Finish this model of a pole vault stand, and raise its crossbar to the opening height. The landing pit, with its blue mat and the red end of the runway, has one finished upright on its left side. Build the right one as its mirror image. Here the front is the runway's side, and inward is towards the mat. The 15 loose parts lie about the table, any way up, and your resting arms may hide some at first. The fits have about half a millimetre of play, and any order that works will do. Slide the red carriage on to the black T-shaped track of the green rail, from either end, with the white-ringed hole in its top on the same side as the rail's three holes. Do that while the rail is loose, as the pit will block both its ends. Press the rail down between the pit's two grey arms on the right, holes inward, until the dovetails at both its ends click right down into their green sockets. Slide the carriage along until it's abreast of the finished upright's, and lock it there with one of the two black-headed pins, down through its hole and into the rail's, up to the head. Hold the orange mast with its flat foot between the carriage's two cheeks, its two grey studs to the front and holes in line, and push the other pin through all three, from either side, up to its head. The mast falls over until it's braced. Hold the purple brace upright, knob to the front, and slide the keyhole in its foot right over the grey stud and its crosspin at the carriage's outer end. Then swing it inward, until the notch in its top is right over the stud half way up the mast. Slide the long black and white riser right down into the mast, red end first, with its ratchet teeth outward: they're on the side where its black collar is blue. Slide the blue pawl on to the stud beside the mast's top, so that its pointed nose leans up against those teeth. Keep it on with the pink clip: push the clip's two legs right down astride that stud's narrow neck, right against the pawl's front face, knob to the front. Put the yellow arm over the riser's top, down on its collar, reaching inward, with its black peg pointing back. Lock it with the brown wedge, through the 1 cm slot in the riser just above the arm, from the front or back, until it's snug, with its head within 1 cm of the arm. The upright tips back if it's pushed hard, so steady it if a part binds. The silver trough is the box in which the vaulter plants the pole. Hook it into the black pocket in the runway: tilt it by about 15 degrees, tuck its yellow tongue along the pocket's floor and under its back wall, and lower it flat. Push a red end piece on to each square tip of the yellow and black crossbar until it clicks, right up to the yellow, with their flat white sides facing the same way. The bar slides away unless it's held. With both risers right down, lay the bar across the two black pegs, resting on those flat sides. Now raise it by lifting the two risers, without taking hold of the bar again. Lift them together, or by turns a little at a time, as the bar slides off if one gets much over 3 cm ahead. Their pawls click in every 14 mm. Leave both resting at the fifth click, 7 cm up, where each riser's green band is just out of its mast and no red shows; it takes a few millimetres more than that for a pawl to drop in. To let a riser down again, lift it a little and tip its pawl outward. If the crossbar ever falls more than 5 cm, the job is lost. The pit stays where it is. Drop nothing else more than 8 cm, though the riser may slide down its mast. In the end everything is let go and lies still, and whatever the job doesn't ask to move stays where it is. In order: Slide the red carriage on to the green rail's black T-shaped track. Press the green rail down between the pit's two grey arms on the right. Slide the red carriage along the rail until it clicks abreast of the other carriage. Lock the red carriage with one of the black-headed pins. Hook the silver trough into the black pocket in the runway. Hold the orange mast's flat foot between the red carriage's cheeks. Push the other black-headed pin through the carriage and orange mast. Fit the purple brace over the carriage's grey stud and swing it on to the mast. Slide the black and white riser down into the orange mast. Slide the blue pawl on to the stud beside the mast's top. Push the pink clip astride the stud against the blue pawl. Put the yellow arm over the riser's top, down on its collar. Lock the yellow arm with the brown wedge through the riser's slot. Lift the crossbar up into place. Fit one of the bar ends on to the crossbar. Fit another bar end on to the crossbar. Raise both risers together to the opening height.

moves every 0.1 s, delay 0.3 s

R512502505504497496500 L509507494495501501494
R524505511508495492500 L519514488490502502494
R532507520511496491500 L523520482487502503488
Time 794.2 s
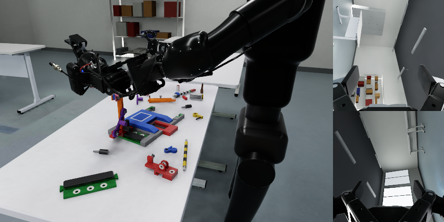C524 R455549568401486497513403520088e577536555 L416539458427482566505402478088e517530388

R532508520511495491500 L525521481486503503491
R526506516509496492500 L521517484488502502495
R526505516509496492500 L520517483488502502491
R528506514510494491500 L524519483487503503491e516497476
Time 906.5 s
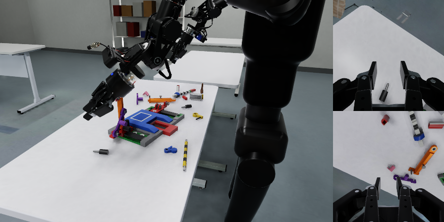C524 R507575584452588499470485594031e589487570 L438582418425566494474478594039e513483426

R505501517500505500500 L512526507495510498500
R502501505 L514530507494512499500
L513527506494510499500e496520497
L513525505495508498500e496517496
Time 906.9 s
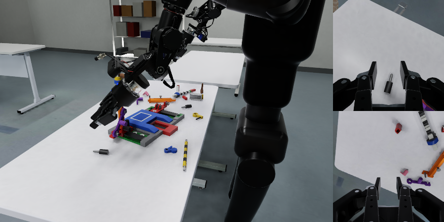C524 R509575594452588504479484597031e590488570 L442591421426567499487486598039e511490426

L511521503496507499500
L512520503496507499500
L509517504497506499500
L505510503498504499500
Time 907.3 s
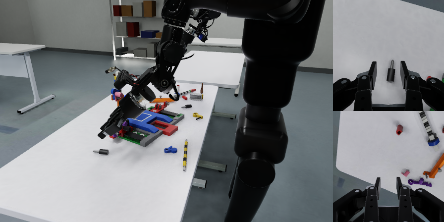C524 R509575594452588504480484597031e590488570 L448602423427569504500494600039e510497427

Re497495498 L504507502499503500500e498505494
Re497495497 L504507502499503500500e497505493
R498497500 L504508498
L503506499499501500500
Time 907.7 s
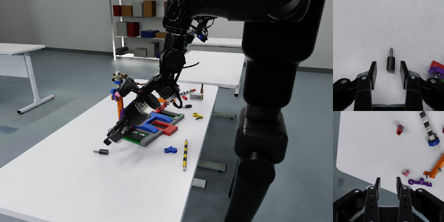C524 R509576594453588504480485597031e590488570 L451607425428569507508498600039e510502428

L503505500498502500500
L503505501
L503506501499502500500e498504495
L502504500e498502493
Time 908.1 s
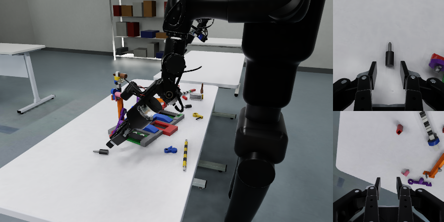C524 R509575594452588504479484597031e589487570 L453610424429570508510499600039e510504426

L500501497
L499499499
hold
hold
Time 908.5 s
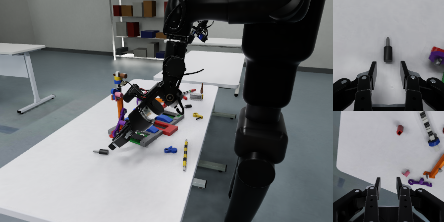C524 R509575595452588504480484597031e589487570 L454612425429570508512500599039e510505425

hold
L497502500
L494504500
L495505500
L496505500
L496505501
